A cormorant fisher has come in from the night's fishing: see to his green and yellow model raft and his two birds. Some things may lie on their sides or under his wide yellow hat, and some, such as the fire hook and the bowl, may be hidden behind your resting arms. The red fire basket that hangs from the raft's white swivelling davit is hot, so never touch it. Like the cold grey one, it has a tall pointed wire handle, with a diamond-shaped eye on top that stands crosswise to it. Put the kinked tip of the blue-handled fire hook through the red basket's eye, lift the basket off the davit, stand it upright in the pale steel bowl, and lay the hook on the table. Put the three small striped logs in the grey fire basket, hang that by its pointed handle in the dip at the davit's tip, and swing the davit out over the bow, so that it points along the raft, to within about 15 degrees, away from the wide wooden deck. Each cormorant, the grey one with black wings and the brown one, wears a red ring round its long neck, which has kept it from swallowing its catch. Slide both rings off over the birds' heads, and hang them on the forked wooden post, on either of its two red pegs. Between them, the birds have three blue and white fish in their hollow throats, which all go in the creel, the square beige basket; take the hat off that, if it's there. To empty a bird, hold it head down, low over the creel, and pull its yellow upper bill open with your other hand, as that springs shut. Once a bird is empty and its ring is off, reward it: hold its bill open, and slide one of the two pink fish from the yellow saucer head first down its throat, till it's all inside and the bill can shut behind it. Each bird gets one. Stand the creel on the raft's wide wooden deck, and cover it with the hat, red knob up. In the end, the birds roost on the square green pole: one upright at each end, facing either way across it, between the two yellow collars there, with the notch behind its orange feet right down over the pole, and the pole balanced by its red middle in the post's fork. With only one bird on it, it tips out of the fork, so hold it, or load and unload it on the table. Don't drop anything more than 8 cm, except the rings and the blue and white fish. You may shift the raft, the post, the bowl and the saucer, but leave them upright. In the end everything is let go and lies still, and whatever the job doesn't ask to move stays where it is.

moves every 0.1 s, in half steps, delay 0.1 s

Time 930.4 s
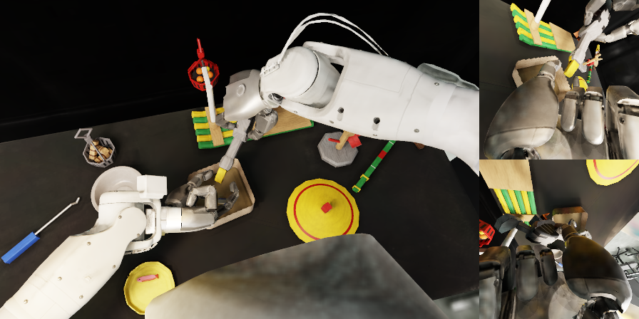C566 R503656337504599511587502450027e588585286 L490668314548514587588500452044e410626220

hold
L500500500500498500460
L500500500500498500460
L500500500500500500486
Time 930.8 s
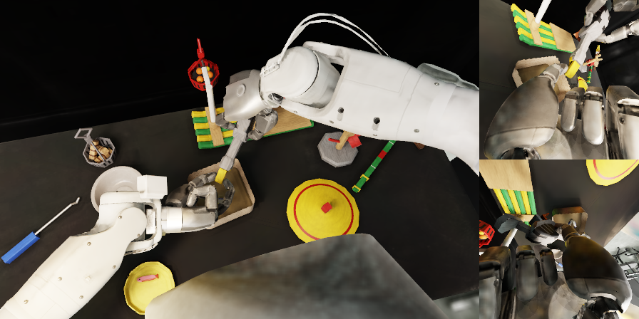C566 R503656337504599511587502450027e588585286 L490668314547514587588500452015e410626220

L498500500500500500489
L498500500500500500489
L500500500500500500489
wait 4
R499490496512500493490
R496480491524500487490
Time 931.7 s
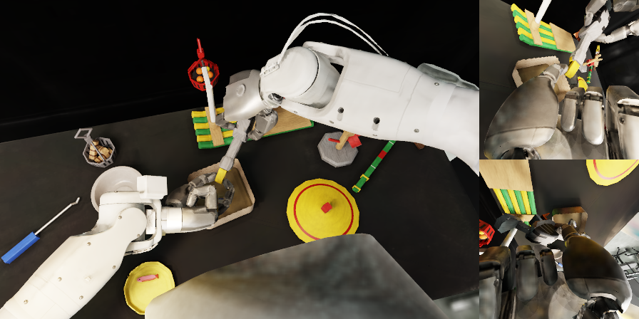C566 R503656337505599513587502450027e588584286 L490668314547514587588500452015e410626220

R495476488528498486490
R495476488529498484490
R493478486529500484490
R493480486529500484490
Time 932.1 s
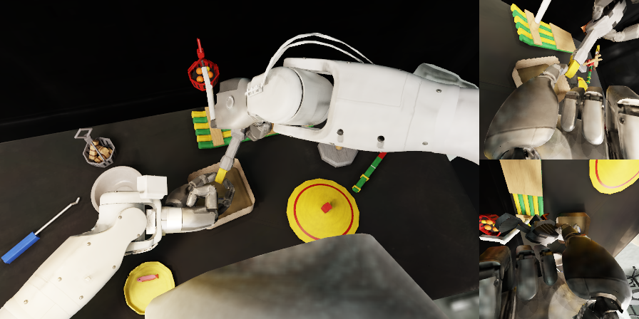C566 R502651335515593533587503451027e588578285 L490668314547514587588500452015e410626220

R492482484529500484490
R492482484529500484490
R492482484529500484490
R490484481529500484490
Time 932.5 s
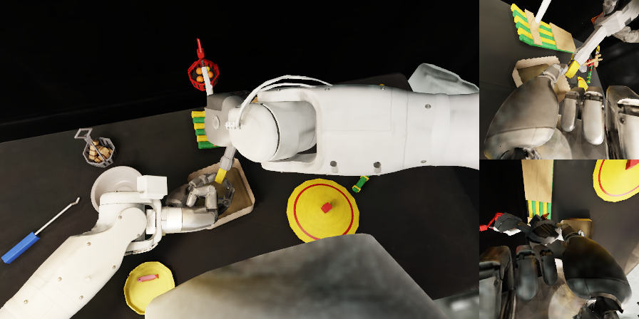C566 R500647331526581553587504451027e585575285 L490668314547514587588500452015e410626220

R495492488515500489490
hold
hold
hold
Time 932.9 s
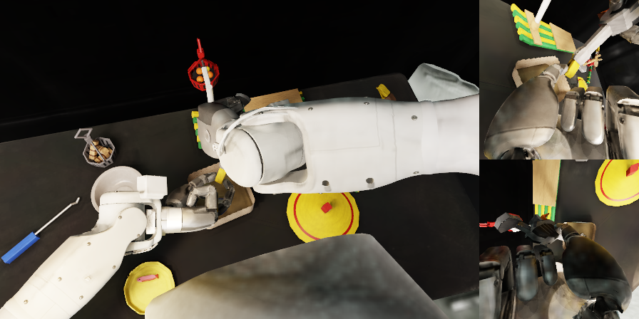C566 R499645330530574560588503452027e582573285 L490668314547514587588500452015e410626220

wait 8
R502506507488500507490
R507512514478500513490
R506508510485500509490
R504508509488498507490
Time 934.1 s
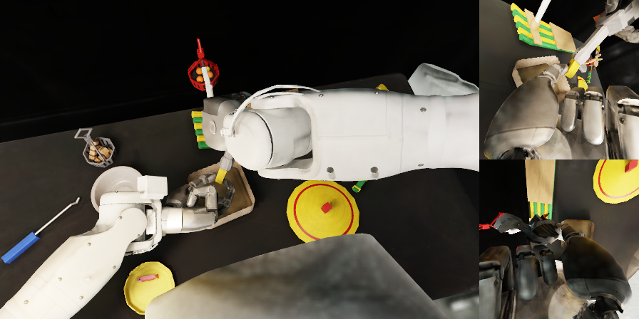C566 R500647331527581553587503451027e585574285 L490669314547514587588500452015e410626220

R503510511483498510490
R504510509483500510490
R504510509485500509490
R504510509485500509490
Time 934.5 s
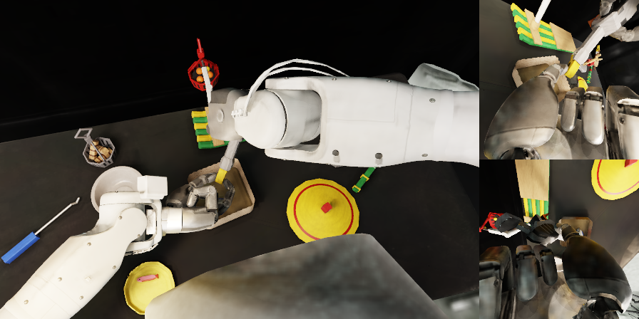C566 R501649333521588543588503452027e587576285 L490669314547514587588500452015e410626220

R502508507488500507490
R502508507488500507490
R502508507490500506490
R501506504490500506490
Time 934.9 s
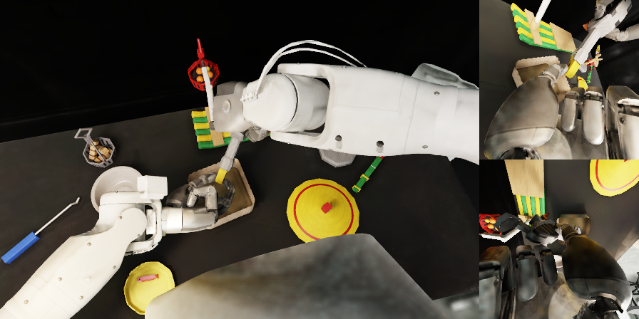C566 R501651334516593534587503451027e588578285 L490669314547515587588500452015e410626220

R501506504490500506490
R501506504493500504490
R501506504493500504490
R501506504493500504490
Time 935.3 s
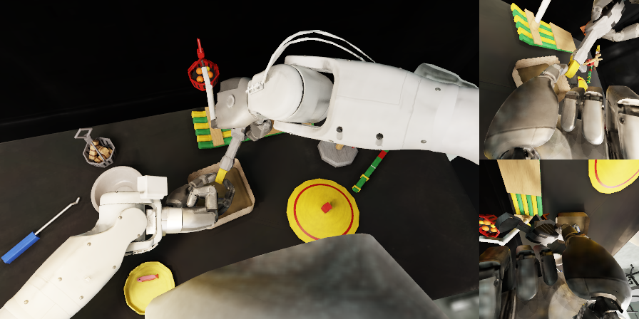C566 R502652335513595528587502451027e588579285 L490669314547514587588500452015e410626220

hold
R501502502495500503490
R501504502493500504490
R501506504492500506490
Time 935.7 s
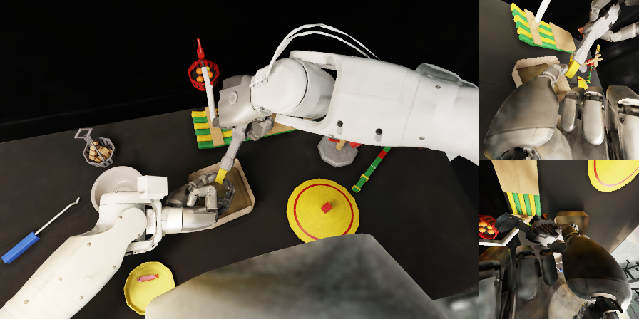C566 R502653336511597523587502451027e588581285 L491668314547514587588500452015e410626220

R501506504492500506490
R500506502493500504490
R500506502493500504490
R501506504495500505490
